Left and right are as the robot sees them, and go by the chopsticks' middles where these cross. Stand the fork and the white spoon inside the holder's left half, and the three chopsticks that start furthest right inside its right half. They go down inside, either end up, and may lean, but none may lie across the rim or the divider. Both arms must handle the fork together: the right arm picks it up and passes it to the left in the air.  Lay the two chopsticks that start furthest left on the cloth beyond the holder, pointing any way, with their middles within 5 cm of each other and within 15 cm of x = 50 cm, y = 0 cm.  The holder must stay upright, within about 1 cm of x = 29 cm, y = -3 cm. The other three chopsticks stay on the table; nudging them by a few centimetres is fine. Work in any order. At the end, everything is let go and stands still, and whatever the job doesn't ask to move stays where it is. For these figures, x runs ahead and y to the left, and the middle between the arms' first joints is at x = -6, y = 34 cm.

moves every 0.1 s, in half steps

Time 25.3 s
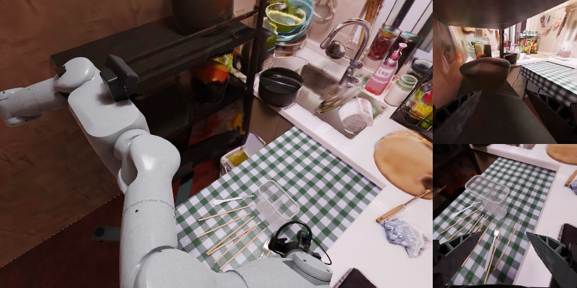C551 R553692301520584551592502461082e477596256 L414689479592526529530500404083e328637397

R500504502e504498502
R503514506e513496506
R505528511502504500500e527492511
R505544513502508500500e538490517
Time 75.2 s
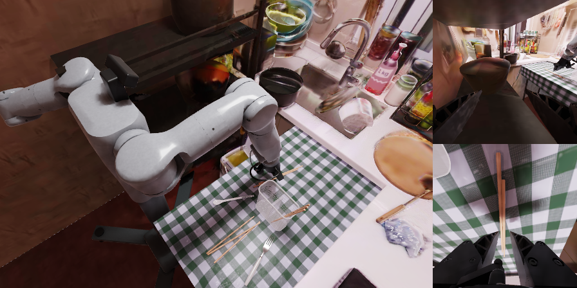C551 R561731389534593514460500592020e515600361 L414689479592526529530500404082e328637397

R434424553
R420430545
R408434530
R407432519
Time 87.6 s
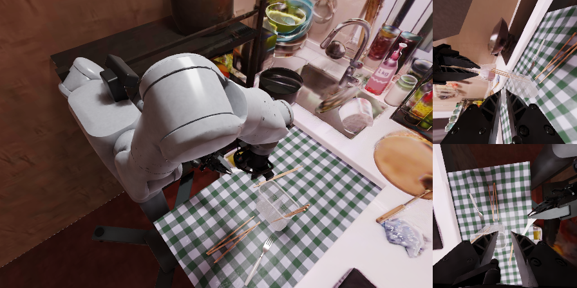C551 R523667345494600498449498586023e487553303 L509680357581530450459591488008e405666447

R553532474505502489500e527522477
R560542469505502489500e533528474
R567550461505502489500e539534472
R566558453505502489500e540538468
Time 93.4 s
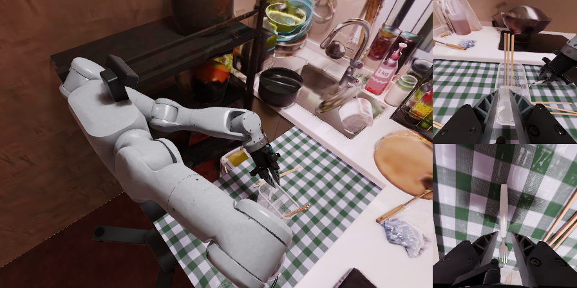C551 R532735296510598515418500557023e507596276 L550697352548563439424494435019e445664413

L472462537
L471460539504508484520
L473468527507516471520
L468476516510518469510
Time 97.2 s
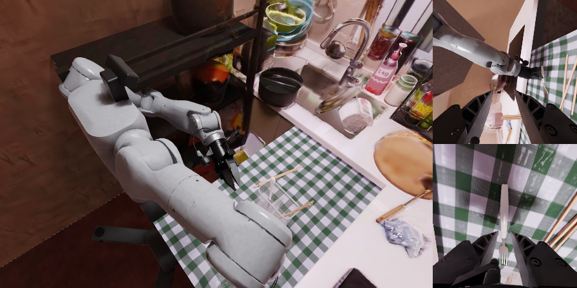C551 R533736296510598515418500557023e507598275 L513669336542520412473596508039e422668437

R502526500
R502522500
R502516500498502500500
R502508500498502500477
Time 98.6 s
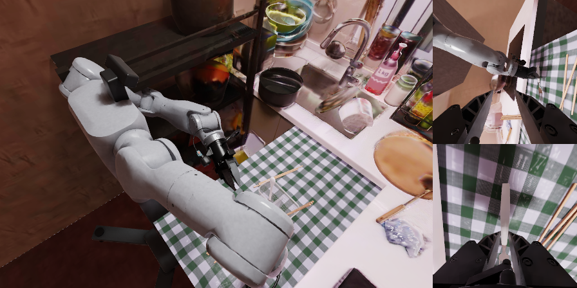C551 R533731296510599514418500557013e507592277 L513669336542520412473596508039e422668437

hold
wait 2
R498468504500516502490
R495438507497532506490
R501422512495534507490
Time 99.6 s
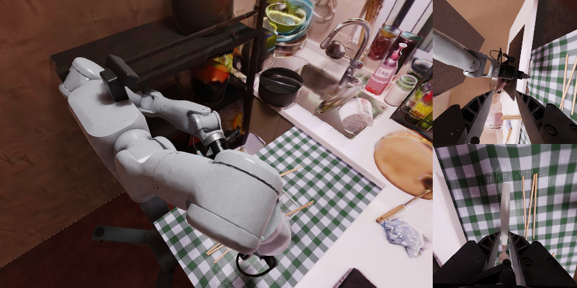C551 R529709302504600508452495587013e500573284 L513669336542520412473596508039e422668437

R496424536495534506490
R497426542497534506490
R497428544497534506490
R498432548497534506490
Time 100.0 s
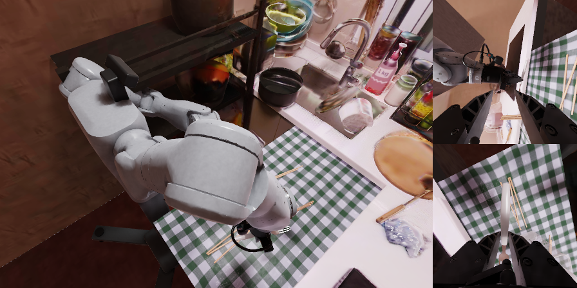C551 R527695310499600506478494597013e493563290 L513669336542520412473596508039e422668437

R498434552495534506490
R498438556495532507490
R497442558495532507490
R499448558495534506490
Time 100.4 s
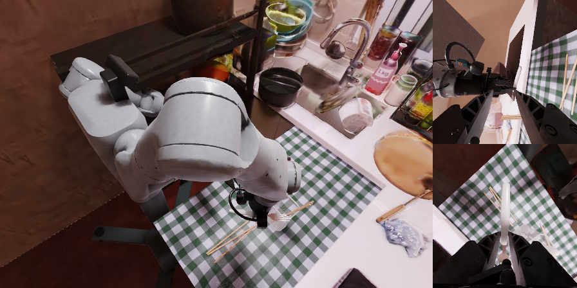C551 R525682323494600506507495600013e489555300 L513669336542520412473596508039e422668437

R503450557493532505490
R502452555493532507490
R500454552493534507490
R501474526496518504490
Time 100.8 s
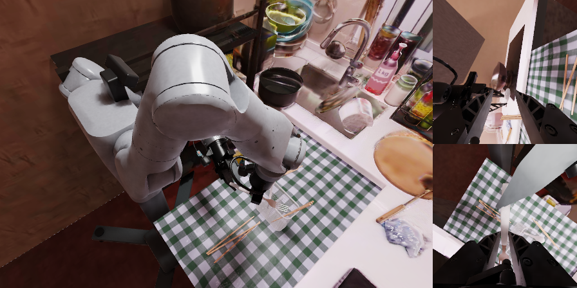C551 R524673334489599505531499595013e486550312 L513669336542520412473596508039e422668437

R504492504
hold
hold
L500500500500500500461
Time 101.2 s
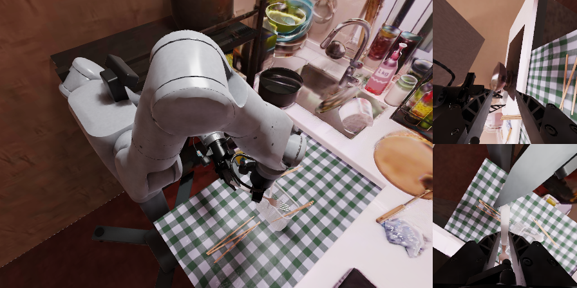C551 R525673335489599505531499595013e486550313 L513669336542520412473596508031e422668437

L500500500500500500461
L500500500500500500476
L502498500500500500492
L502498500500500500492
L500498500500500500493
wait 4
R500500500500500500514
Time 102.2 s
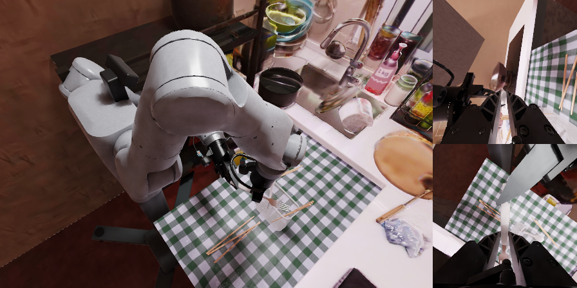C551 R525673335489599504531499595014e486550314 L513669336542520412472596509008e422668437

R500500500500500500514
R500500500500500500511
hold
hold
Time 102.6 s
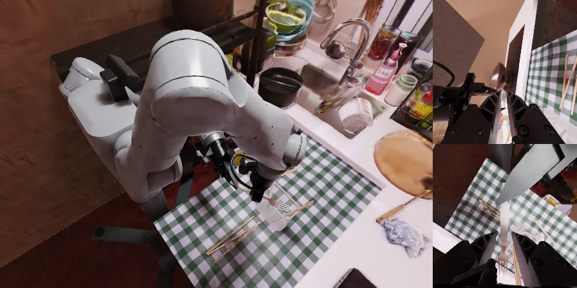C551 R525673335489599504531499595026e485549313 L513669336542520412473596509008e422668437

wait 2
R504472498
R506446497
R527432461496500483500
R537432426491500471500
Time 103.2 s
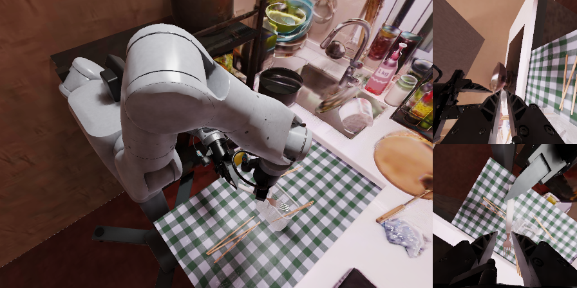C551 R527663329495600501530500595026e476547311 L513669336542520412473596509008e422668437

R536430416492502467500
R536430418492502467500
R536430418492502467500
R536430418492502467500
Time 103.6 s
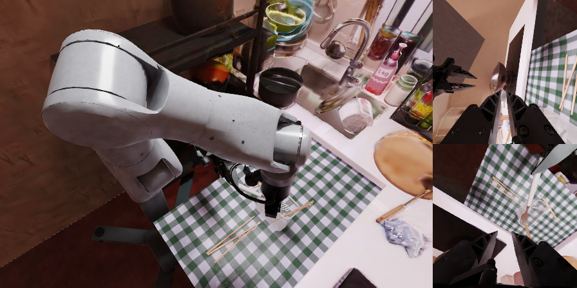C551 R535649311518598493530501595026e460545304 L513669336542520412473596509008e422668437

R520458452498502480500
R505486489503502494500
hold
hold
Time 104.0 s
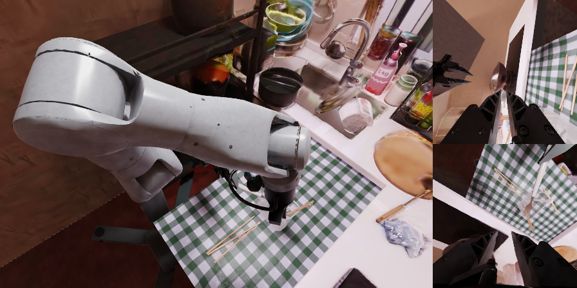C551 R536646307523597493531500595026e455546302 L513669336542520412473596509008e422668437

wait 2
L506484505497492512493
L509470509493484525493
L507462511489482527493
L509466513489482527493
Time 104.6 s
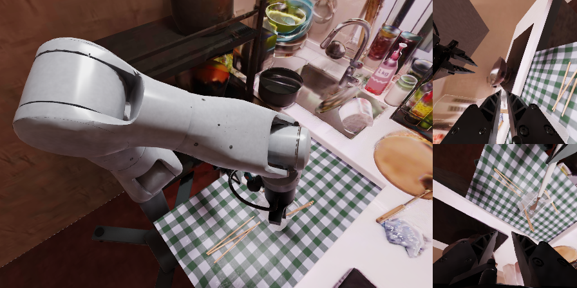C551 R536646307523597493531500595026e455546302 L515664339549524416455589499008e423668437

L510474515491482529493
L512476518491482527493
L514480518491482527493
L514484518491482527493
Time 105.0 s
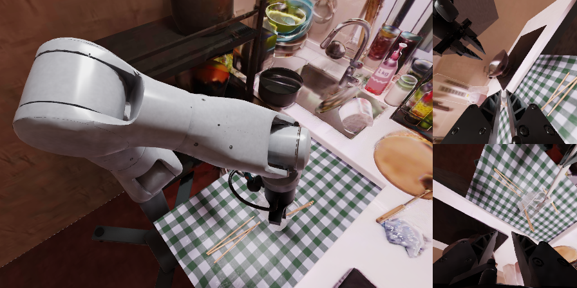C551 R536646307523597493531500595026e455546301 L518660343554530422438577486008e424668436

L514486516491482527493
L514488518491482529493
L512490516491482529493
L512492516491480527493
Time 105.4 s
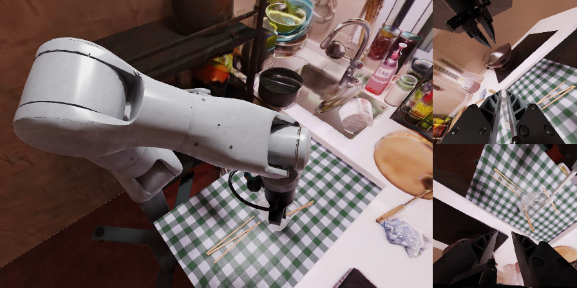C551 R536646307523597493531500595026e455546301 L521659347558538428425560472008e427668433

L511494511491480527493
L507494509491482527493
L520508500491482527493
L537522494491482529493
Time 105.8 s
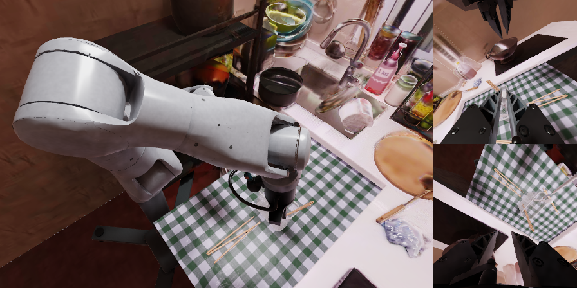C551 R536646307523597493531500595026e455546301 L525661349559546434419541457008e431668429

L545530493489482529493
L549532498491480529493
L548538500491480529493
L547536497491480529493
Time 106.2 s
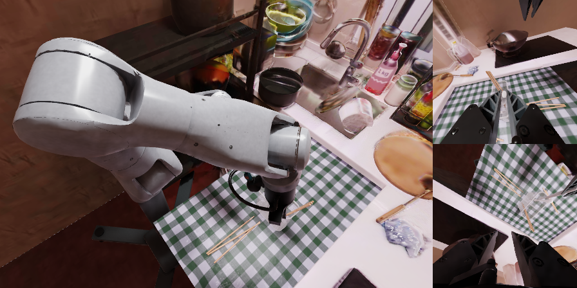C551 R536646307523597493531500595026e455546301 L535668348557555439420520443008e438668421

L548542502491480529493
L548542502491482529493
L530556501494488517493
L513564495
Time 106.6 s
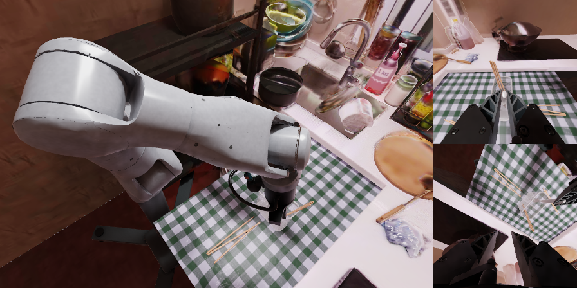C551 R536646307523597493531500595026e455546301 L542678349555560442425505434008e441667414

L501566494
L500566496
L502572496
L500566498
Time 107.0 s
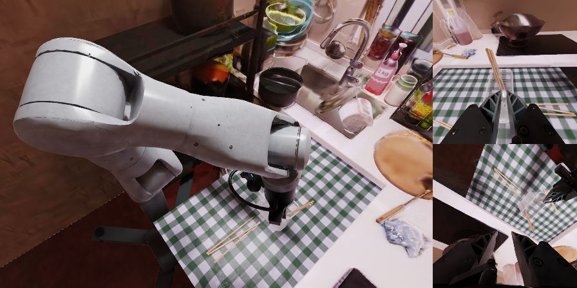C551 R536646307523597493531500595026e455546301 L543691348555560441425504434008e438670412

L498536500500500502514
L498512500500500500513e501498508
L500502500500500500509
hold
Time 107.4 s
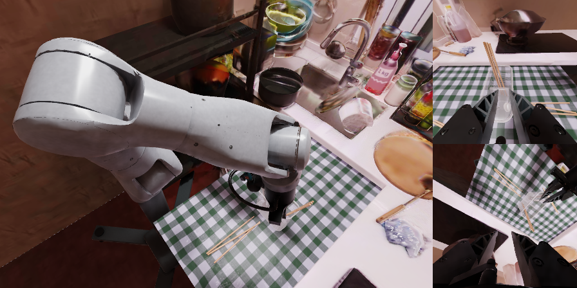C551 R536646307523597493531500595026e455546301 L543693347554560441425504434019e437671413

hold
hold
L482484518
L468466535
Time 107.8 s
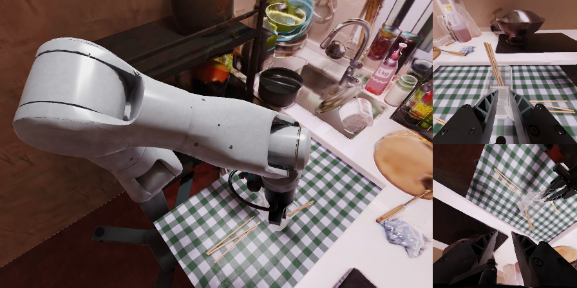C551 R536646307523597493531500595026e455546301 L540691350554561441425503434019e436671415

L460452548
L456448551
L456448553
L458448553
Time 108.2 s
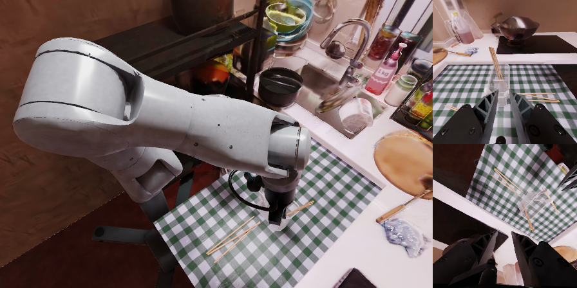C551 R536646307523597493531500595026e455546301 L531681359554561441425503434019e431671423

L476468533
L495488511
hold
hold
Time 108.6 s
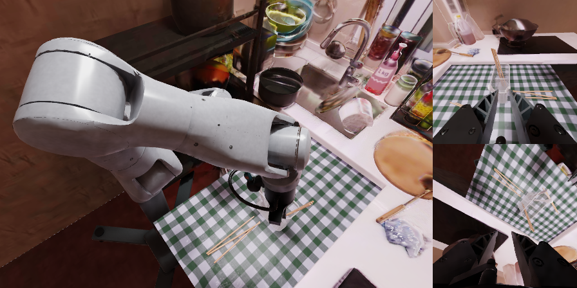C551 R536646307523597493531500595026e455546301 L530679362554560442425504434019e429671427

hold
hold
hold
hold
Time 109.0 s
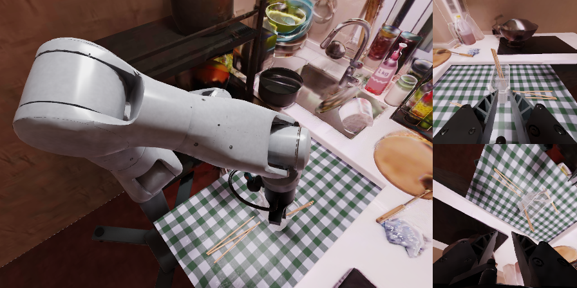C551 R536646307523597493531500595026e455546301 L530678362554560442425504434019e429671427

hold
hold
hold
hold
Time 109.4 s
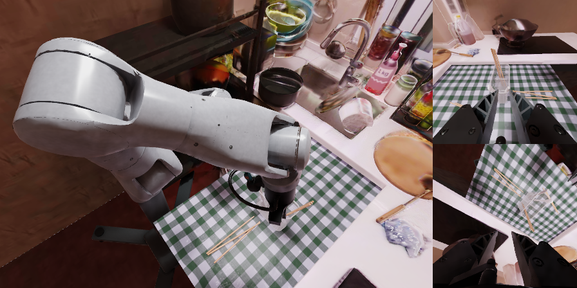C551 R536646307523597493531500595026e455546301 L529679362554560442425504434019e429671427

hold
hold
hold
hold
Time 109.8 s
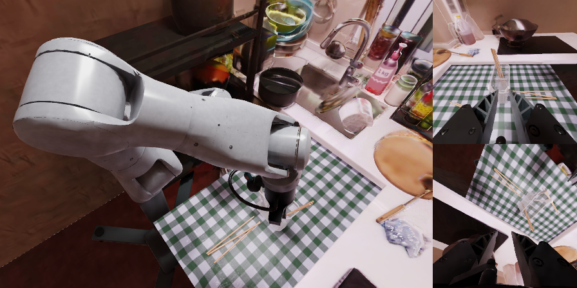C551 R536646307523597493531500595026e455546301 L529679362554560442425504434019e429671427

done
